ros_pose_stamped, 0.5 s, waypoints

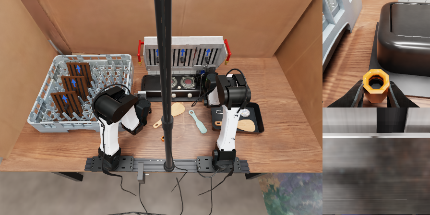R 519 -230 109, 99 0 -17, 0 -100 0, 75. L 353 132 53, 92 7 -38, 8 -100 0, 22. Camera -196 12 880, 52 1 -86, 1 -100 -1
right_pose: {position: {x: 0.5192, y: -0.2296, z: 0.1094}, orientation: {x: -0.765, y: -0.002, z: -0.645, w: 0.001}}
right_gripper: {position: 0.0749}
left_pose: {position: {x: 0.3528, y: 0.1315, z: 0.0526}, orientation: {x: -0.830, y: -0.033, z: -0.557, w: 0.022}}
left_gripper: {position: 0.0220}

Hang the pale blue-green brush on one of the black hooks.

right_pose: {position: {x: 0.4080, y: -0.2217, z: 0.1116}, orientation: {x: -0.802, y: -0.025, z: -0.597, w: 0.008}}
right_gripper: {position: 0.0757}
left_pose: {position: {x: 0.3528, y: 0.1315, z: 0.0525}, orientation: {x: -0.829, y: -0.034, z: -0.557, w: 0.022}}
left_gripper: {position: 0.0070}
